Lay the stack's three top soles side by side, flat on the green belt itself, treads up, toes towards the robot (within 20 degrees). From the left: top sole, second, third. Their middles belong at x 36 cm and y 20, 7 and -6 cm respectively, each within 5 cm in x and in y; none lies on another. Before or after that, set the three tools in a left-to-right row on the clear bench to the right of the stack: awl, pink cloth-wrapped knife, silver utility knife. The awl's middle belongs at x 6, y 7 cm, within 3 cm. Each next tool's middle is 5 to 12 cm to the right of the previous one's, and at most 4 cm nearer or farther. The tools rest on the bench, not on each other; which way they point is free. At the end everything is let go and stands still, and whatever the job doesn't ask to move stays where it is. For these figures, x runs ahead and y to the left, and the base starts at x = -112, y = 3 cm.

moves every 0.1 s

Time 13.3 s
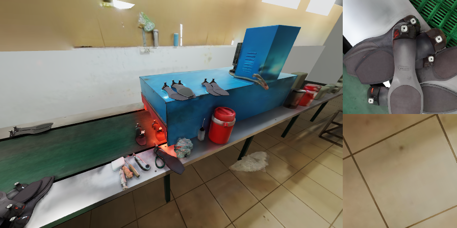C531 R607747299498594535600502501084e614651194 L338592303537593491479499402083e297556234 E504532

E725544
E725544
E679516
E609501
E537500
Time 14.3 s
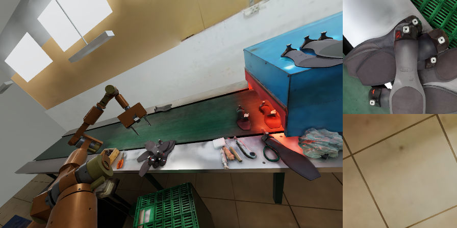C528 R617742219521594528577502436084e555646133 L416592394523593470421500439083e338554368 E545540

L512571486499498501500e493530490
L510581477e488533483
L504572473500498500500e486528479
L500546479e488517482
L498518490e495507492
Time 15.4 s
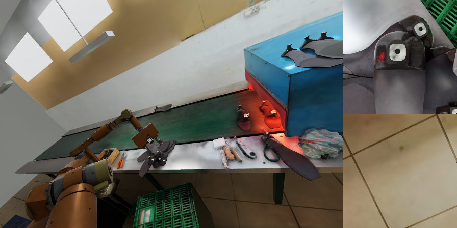C528 R617742219521594528577502436084e555646133 L419626384523593470422499437055e333567360 E545540

L504509499499500499471
L503509498500500499487
L503512496500500500495
L503509497
L502506498
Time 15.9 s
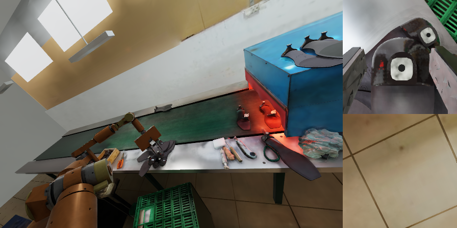C528 R617742219521594528577502436084e555646133 L421631383524592470422499437035e333569360 E545540

L501503499500500500465
L500501500500500500465
L500500500500500500485
L500500500500500500487
L500500500500500500487
L500500500500500500487
L500494500
L500488500
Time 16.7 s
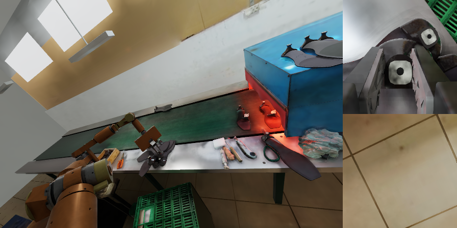C528 R617742219521594528577502436084e555646133 L421630382524592470422499437013e333569360 E545540

L500486500
L500486500
L500486500
L500486500
L500487500
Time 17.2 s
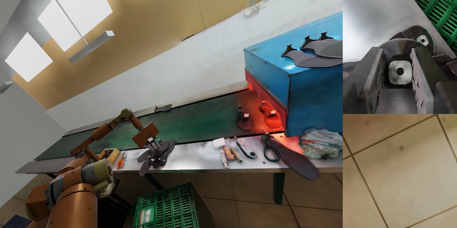C528 R617742219521594528577502436084e555646133 L422622383524592470423499437013e333566361 E545540

L500487500
L500486500
L500486501
L500492500
L500498500
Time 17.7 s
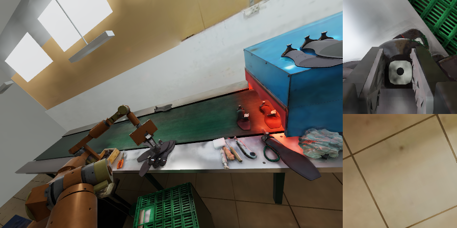C528 R617742219521594528577502436084e555646133 L421617383524592470422499437013e333563362 E545540

hold
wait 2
L499500501499498501490e499498500
L497501505497493503490e499488501
L495502511494486505490e500475503
L493503518492479508490e502463506
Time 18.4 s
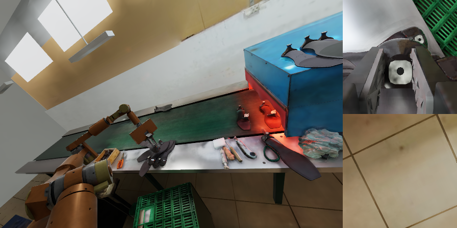C528 R617742219521594528577502436084e555646133 L421617386524592468433491426013e334555364 E545540

L492504526491473510490e507453510
L492504534491468512490e515445513
L492506543491463514490e524442517
L494506554494459515490e535442521
L497507563497457515490e546444524
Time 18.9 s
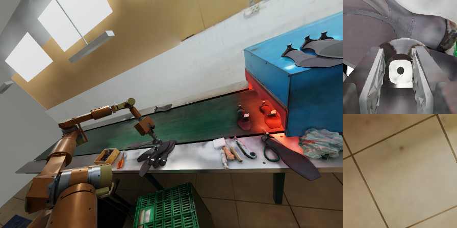C528 R617742219521594528577502436084e555646133 L418619409524593471500471404013e347528372 E545540

L499510571500456515490e558449527
L503512577504457515490e567459528
L510510582508458512490e573471528
L515512584511461509490e577484527
L521513581513465507490e578496524
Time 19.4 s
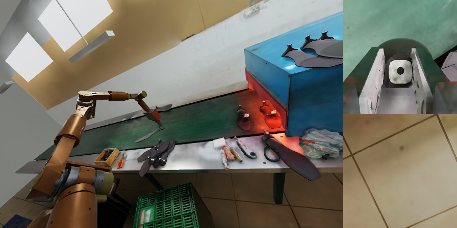C528 R617742218521594528577502436084e555646133 L423624453517599501574488433013e382511386 E545540

L527514576514469505490e577507521
L532515567514474502490e571516517
L535516558513478500490e564522513
L534516547512482498490e555525509
L529514536510487498490e542522505
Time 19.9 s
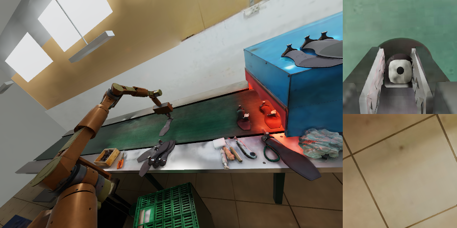C528 R617742218521594528577502436084e555646133 L440631485509595531596500471013e415518393 E545540

L526510523507491498490e531518503
L514508512504495499490e518511501
L506503504e507505500
hold
hold
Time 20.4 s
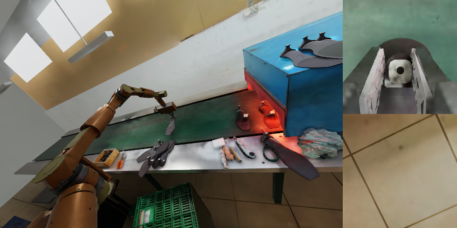C528 R617742218521594528577502436084e555646133 L445634490508593536597500477013e423523394 E545540

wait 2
L500506501
L500512501
L500514501
L500515500e492511504
L500514500e490511504
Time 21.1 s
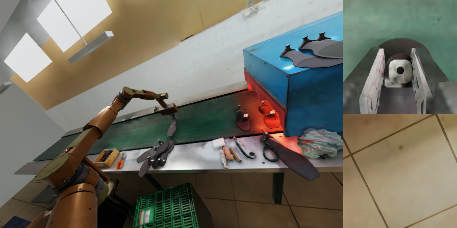C528 R617742218521594528577502436084e555646133 L446640491509593537597500477013e422528395 E545540

L501513500500500499490
L498515500
L500510500
L499507500
L500507500
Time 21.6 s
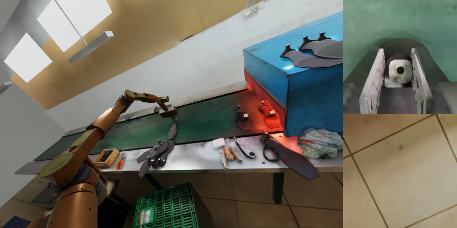C528 R617742218521594528577502436084e555646133 L445646490508593536597500477013e422532396 E545540

L500504500500500500522
L500501500500500499522
L500500500500500499511
hold
hold
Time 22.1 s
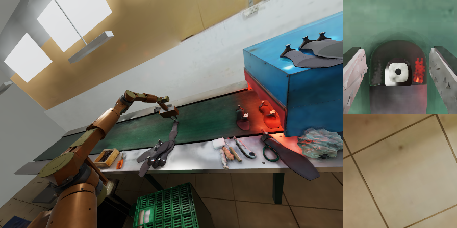C528 R617742218521594528577502436084e555646133 L446646491509593537597499477035e421532396 E545540

hold
L499494498
L499489496
L498487495
L499486496
L500485496
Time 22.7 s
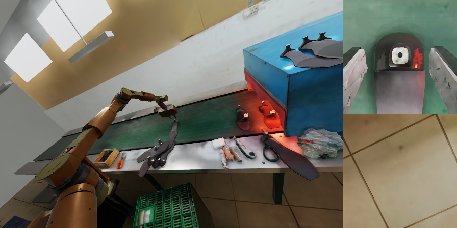C528 R617742218521594528577502436084e555646133 L445641488509593536597499477035e419527395 E545540

L499486495
L499486496
L499489497
L499495499
hold
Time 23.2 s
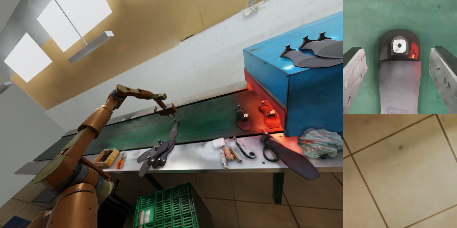C528 R617742218521594528577502436084e555646133 L445636486509593536597499477035e417521394 E545540

hold
hold
L499500493498501501500e499497499
L496499476493501502500e494489497
L490498453487502503500e486480494
L483496431482503505500e479472490
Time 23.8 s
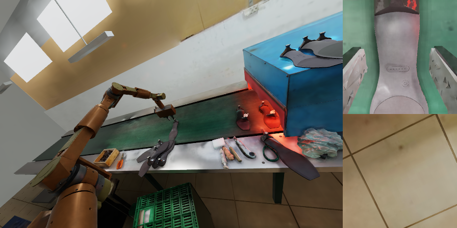C528 R617742218521594528577502436084e555646133 L441636471506597522597500475035e412515392 E545540

L477491413478503506500e472467487
L469486401476504507500e466467484
L463482393475505508500e462469482
L459480388474506509500e460475481
L458476393475506508500e460480481
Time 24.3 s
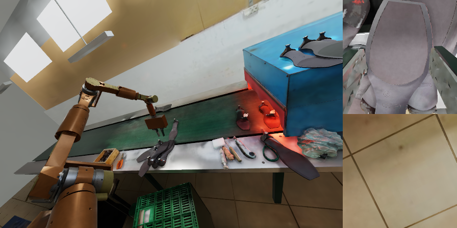C528 R617742218521594528577502436084e555646133 L423630420491597480594502467035e396501384 E545540

L462475404478506507500e462485482
L467477422482506507500e468491485
L475481440486505505500e476495489
L485489466492503503500e485497493
L495496488497501501500e494499497
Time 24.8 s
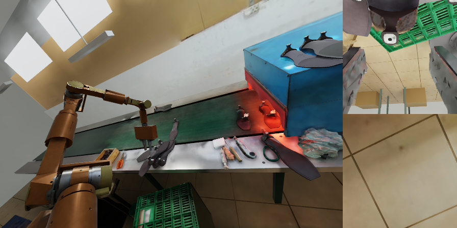C528 R617742219521594528577502436084e555646133 L407619382477585452591501458035e382497378 E545540

L499499498
hold
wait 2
L497507498500502500500e499502501
L490519493500504499500e498507503
L489520491500503499500e497507503
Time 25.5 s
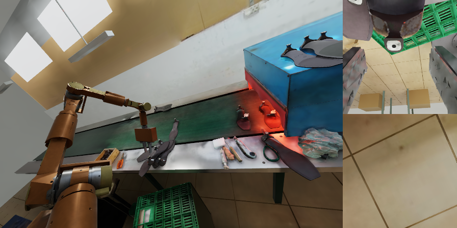C528 R617742218521594528577502436084e555646133 L405624380477585453589500455035e381498378 E545540

L494510495e498504502
L498502499
hold
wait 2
L500506498
L499511495
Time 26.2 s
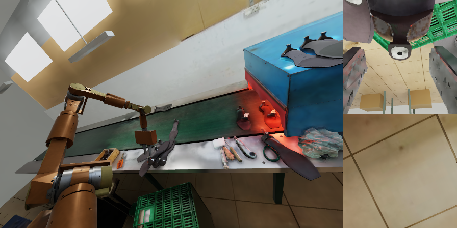C528 R617742218521594528577502436084e555646133 L403627379476585453589500454035e381499379 E545540

L499508496
L498507496
L497510494
L497509495
L498506497
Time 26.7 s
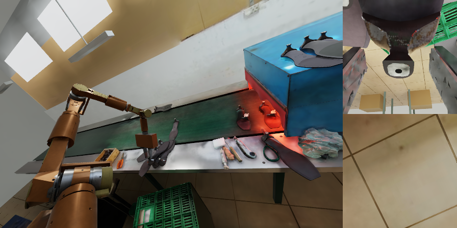C528 R617742218521594528577502436084e555646133 L402631377476585453589500454035e381501380 E545540

L499503498500501500465
L500500499500501500465
L500500500500500500485
L500500500500500500486
L500500500500500500486
L500494500
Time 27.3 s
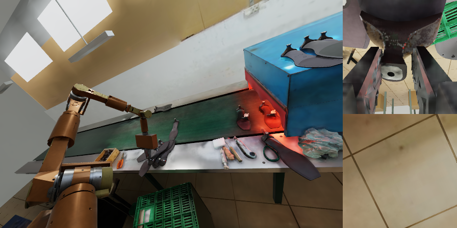C528 R617742218521594528577502436084e555646133 L402632376476585453589500454015e381501380 E545540

L500488500
L501486501
L501486501
L500486500
L501486500
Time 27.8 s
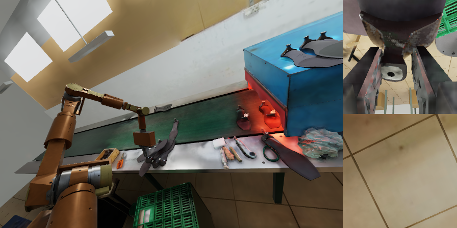C528 R617742219521594528577502436084e555646133 L402625376476585453589500454015e378498377 E545540

L501486501
L500486501
L501486500
L501486500
L500492501
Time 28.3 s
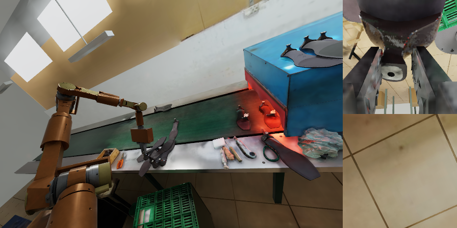C528 R617742219521594528577502436084e555646133 L402618376476585453589500454015e376495374 E545540

L500498501
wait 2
L500500501e501500500
L502500504500502499490e502500501
L503501508501504498490e503499501
L505502512502506497490e505499502
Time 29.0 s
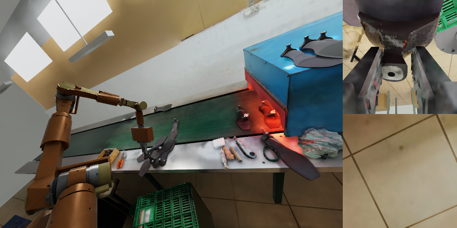C528 R617742219521594528577502436084e555646133 L403617378476586455587498450014e376494374 E545540

L506502516502509496490e507499502
L508503520502511495490e508499503
L509503523503512494490e509500504
L510503525503514494490e511499504
L513503528503516494490e513500505
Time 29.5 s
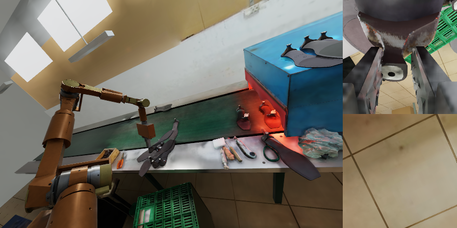C528 R617742218521594528577502436084e555646133 L408619390476591465572492431014e381494376 E545540

L514504531503518493490e514501506
L516504533503519493490e514501506
L517504534504520494490e516502507
L519504535504522494490e516503507
L521504536504524494490e517504508
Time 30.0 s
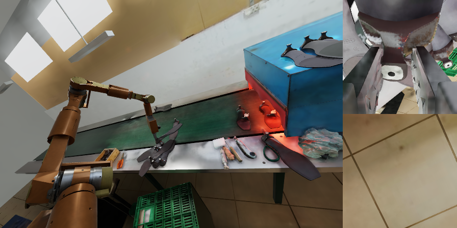C528 R617742218521594528577502436084e555646133 L418621409478596481537490408014e389495380 E545540

L523504537504525494490e518505508
L524505537503525494490e519506508
L525506537503526495490e520508509
L527505537504527496490e519509509
L527505536504527497490e519510509
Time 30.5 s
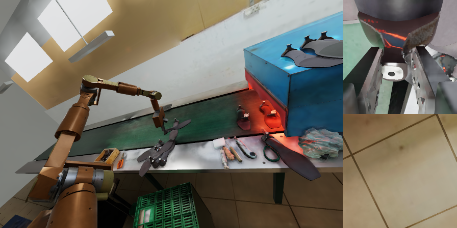C528 R617742218521594528577502436084e555646133 L432623430483598498486496401014e399499384 E545540

L527507535504527498490e519511509
L528507535504527498490e519512509
L528507533504527498490e518513508
L527509532504527499490e518514508
L527509530504526500490e518515508
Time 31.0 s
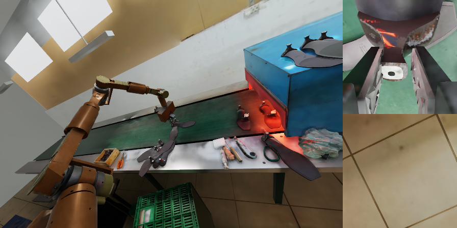C528 R617742218521594528577502436084e555646133 L447626448490599514438504422014e409505388 E545540

L526509528505526501490e517515507
L524511527505525501490e515516507
L523510525504524501490e514517507
L522510523504523502490e514517506
L520510522504522503490e513517506
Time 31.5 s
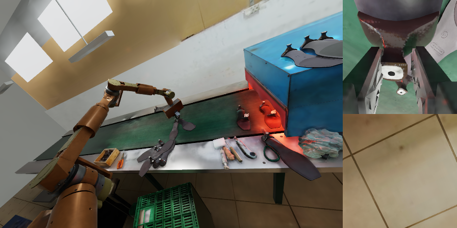C528 R617742218521594528577502436084e555646133 L461630463497597525409508459014e416513392 E545540

L518511520504520503490e512517505
L516511519504519503490e510516505
L514510517504518503490e509515504
L512510515504516503490e508514503
L510509513503514503490e507513503
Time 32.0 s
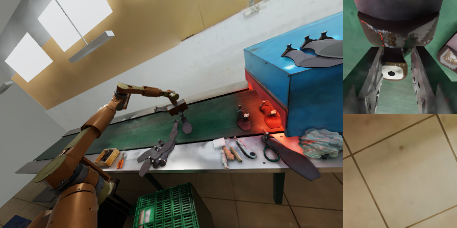C528 R617742218521594528577502436084e555646133 L469635472502594533400504493014e421521394 E545540

L509508511503512502490e506512503
L507508510503510502490e505511502
L505507508502509502490e504510502
L504505506501507502490e503508501
L503503505501505501490e503505501
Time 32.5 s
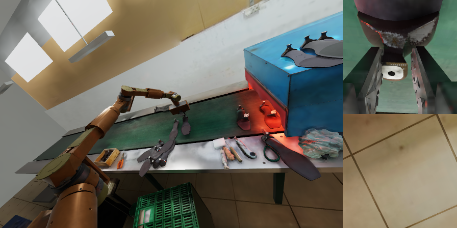C528 R617742218521594528577502436084e555646133 L472638477505593537401501511014e424526395 E545540

L502502503e502503500
Le500501500
hold
hold
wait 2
L500506500
